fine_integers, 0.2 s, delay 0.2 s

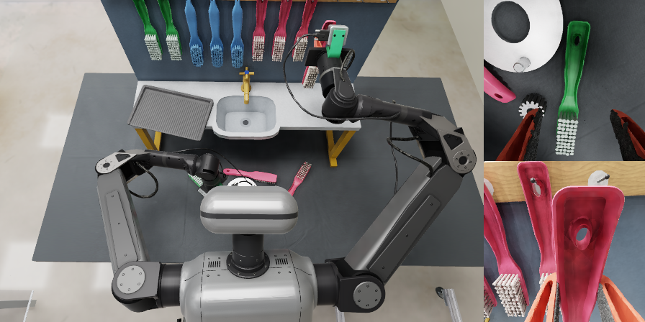R 587 -206 593, 99 -2 -13, -2 -100 -3, 26. L 337 105 124, 3 -3 -100, -75 66 -4, 51. Camera -17 24 1172, 41 -2 -91, -2 -100 1
58666,-20606,59326,-23510,596,-20721,2609,33712,10510,12417,-12927,28466,-566,5117

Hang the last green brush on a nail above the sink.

61760,-23471,62253,-22564,42,-22233,0,32926,10249,9286,-11911,29057,-104,5016
